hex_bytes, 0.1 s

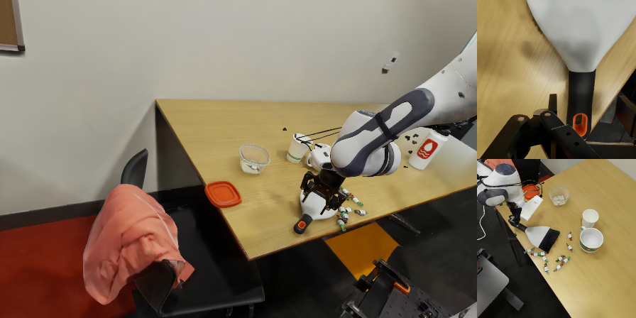R 425 587 686, 0 100 -1, 81 0 -58, 63. Camera 666, 16 56 81, 96 -28 0

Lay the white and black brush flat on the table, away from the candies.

8068168508037FF81A459
